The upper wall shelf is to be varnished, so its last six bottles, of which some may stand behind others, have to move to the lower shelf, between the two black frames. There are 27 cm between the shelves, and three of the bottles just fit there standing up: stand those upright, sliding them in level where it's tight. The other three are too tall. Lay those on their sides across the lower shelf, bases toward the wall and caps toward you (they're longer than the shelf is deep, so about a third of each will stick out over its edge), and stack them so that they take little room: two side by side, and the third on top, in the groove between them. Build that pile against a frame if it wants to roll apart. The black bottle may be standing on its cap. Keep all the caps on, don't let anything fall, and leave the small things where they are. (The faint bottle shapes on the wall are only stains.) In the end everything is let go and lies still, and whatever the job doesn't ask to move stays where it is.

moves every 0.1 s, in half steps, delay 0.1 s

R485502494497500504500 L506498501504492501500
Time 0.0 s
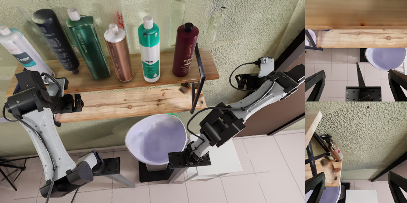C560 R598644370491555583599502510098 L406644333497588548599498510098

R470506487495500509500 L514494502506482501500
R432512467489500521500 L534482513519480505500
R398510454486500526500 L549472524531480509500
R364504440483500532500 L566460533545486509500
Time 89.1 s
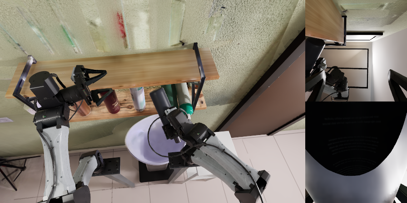C560 R512690329473581551589501545071 L453613339589505545504400502097

R488480496506518503490
R488480498506518501490
R484478496506518503490
R483478493505516505490
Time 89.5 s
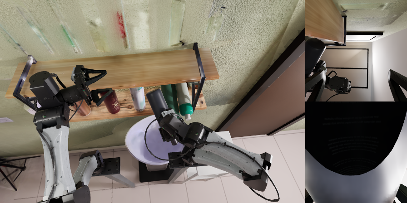C560 R507688325472581551589502545071 L453613339589505545504400502097

R475476478500512510490
R469474463496506512490
R463452440485494520490
R459432425475484529490
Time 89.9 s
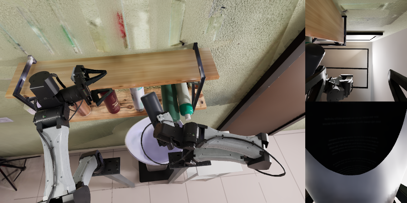C560 R501684318468583546587506549071 L453613339589505545504400502097

R462404431470478538490
R469394440468472539490
R475384454469476544490
R476380462471478546490
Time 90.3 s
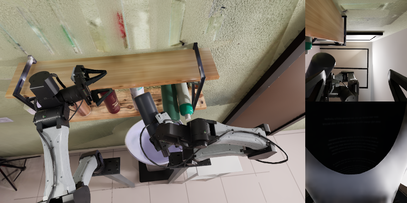C560 R494667307446579528577532555071 L453613339589505545504400502097

R474374472470482550490
R469370477470486552490
R457374489466488551490
R445380500462490551490
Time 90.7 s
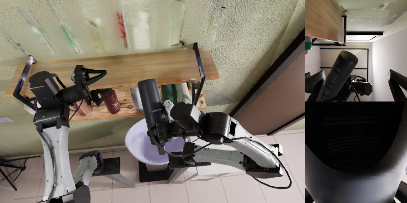C560 R492645306425564518564561547071 L453613339589505545504400502097

R436396522454490546490
R434404536450488545490
R435412553445484544490
R440414559442480546490
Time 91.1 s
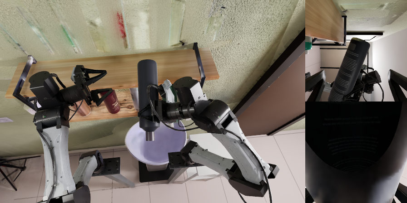C560 R483628316413549511550583526071 L453613339589505545504400502097

R447424556445476542490
R451434553449472539490
R464452535467476529490
R473466528482482522490
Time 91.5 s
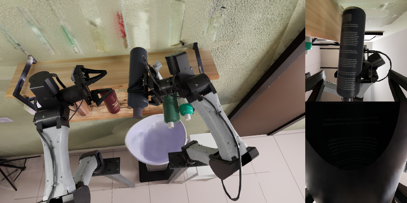C560 R473620331406535496535594501071 L453613339589505545504400502097

R489476506494488515490
R498480498500490512490
R504482490502492510490
R503484492505492509490
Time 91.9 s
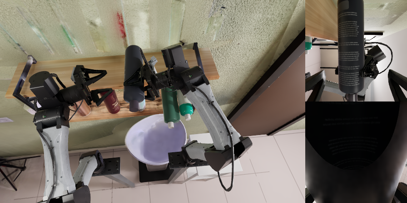C560 R470618334405530490531595496071 L453613339589505545504400502097

R505486495505494509490
R505486495505494507490
R503490494503494507490
R501494494503494505490
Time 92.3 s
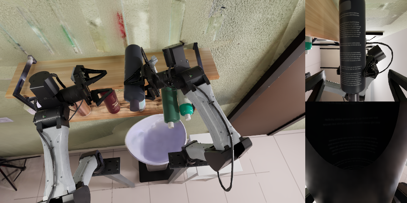C560 R470617334405528489529596496071 L453613339589505545504400502097

R501498496
hold
hold
hold
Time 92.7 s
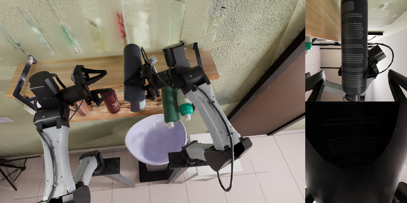C560 R470616333404527487527596498071 L453613339589505545504400502097

hold
hold
L512504516496498499500
L521508532494496499500
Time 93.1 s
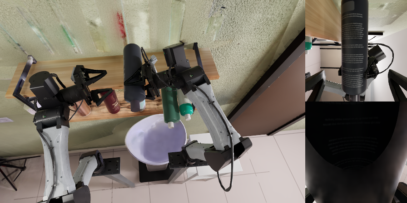C560 R470616333404527487527596499071 L454613339589505545504400502097

L538514544494502499500
L548524558492508499500
L551528563488506500500
L549528560488500500500
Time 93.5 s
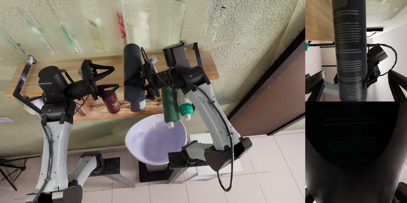C560 R470616333404527487527596499071 L461612344592504540505400499097

L547516552494496499500
L546506546
L543504539496496499500
L541506539496496499500
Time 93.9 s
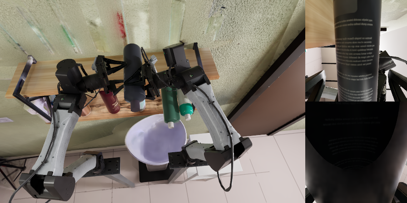C560 R470616333404527487527596499071 L469616352593506537506400502097

L537498532500498500500
L537486520504502499500
L524484512
L513484508
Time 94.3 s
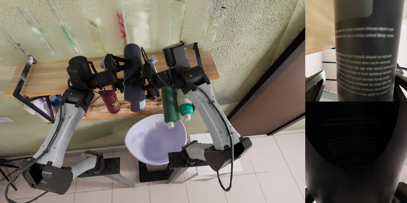C560 R470616334404527488527596499071 L476618356593507536507400504097

L503484505504498499460
L503482505504500499460
L504492503500500498460
R500496500 L504496503498502498460
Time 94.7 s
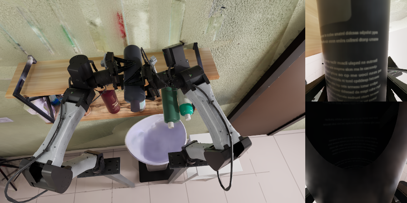C560 R470617333405527487528596497071 L476616356593506537506400501072

L504496503498500498460
L504496503498500500460
R500496498 L502498500
hold
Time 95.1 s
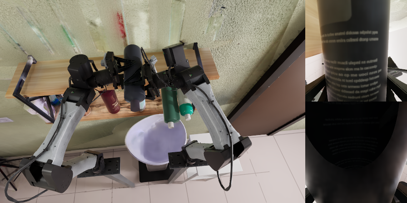C560 R470617334405527488528596497071 L476616357593506537506400501071

R501498496
R501498496
R501498496
R501498496
hold
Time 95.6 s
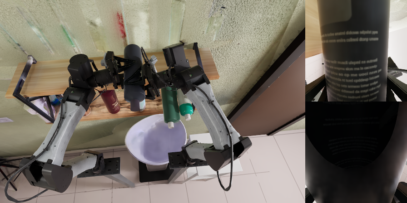C560 R470617334405527488528596497071 L476616357593506537506400501071

hold
R499510506501502496528 L501486494502502498490
R500522512499506494528 L500474490507502497490
R500528516495508491523 L498470488511502496490
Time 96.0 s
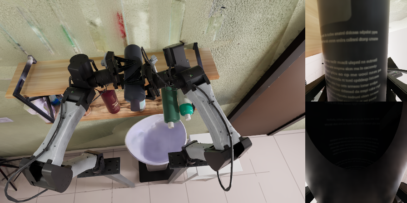C560 R470616334404527488527596499086 L477616357593507536506400503071

R500536516488510488500 L494460487517500497490
R513538520482520485500 L494462487519500497490
R529538523480528483500 L494462487520500499490
R539536522480540485500 L492464489520500499490
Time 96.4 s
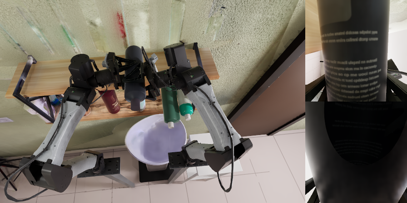C560 R471616335404527492527596503097 L477616356593507536505400506071

R543538521480550485500 L492464489522500499490
R541538521481554489500 L492466489520500499490
R539538524483556489500 L492466489520500499490
R538538528483558491500 L493472491518500499490
